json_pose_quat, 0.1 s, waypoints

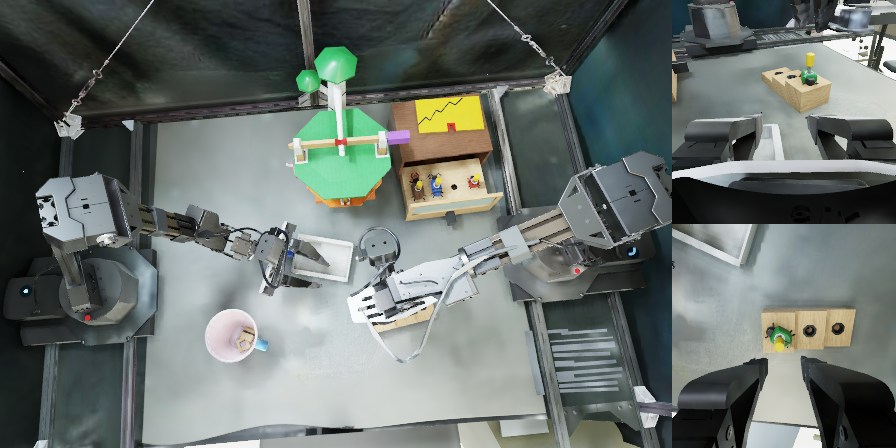R -98 -106 126, 1 -1 -100, 15 -99 1, 28. L -5 17 70, -39 -89 -24, -92 40 1, 38. Camera -184 -12 1019, 28 -1 -96, -9 -100 -1
{"right": {"position": [-0.098, -0.106, 0.126], "rotation": [0.005, 0.997, 0.075, 0.003], "gripper": 0.028}, "left": {"position": [-0.005, 0.017, 0.070], "rotation": [0.518, 0.434, -0.655, 0.337], "gripper": 0.038}}

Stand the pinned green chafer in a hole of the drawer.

{"right": {"position": [-0.100, -0.102, 0.119], "rotation": [0.000, 0.997, 0.079, 0.004]}, "left": {"position": [0.016, 0.053, 0.066], "rotation": [0.493, 0.458, -0.665, 0.323]}}
